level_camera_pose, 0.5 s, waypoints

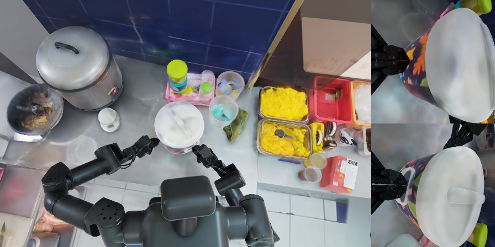R 62 1322 293, -47 69 56, 71 -8 70, 0. L -152 1344 337, 54 70 47, 57 10 -81, 0. Camera 1452, 1 95 31, 100 -1 0
R515830323453569556571492570000 L462836334554570547557510419000

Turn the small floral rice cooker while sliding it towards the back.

R514828322453568557573494568000 L461833337556568548555513418000
